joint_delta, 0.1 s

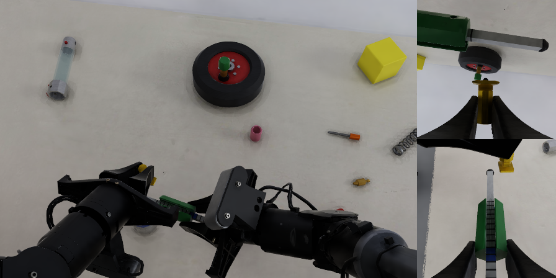R joints 34 93 -27 -67 -44 34, 208 -11 117, 14 84 -52, 98 -20 -5, 27. L joints -71 79 -31 83 45 52, 238 66 179, 80 -22 -55, 19 97 -12, 12. Camera 10 -61 722, 48 7 -87, 14 -99 0

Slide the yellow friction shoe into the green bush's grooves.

R500508499507492498473 L427552534527560442488
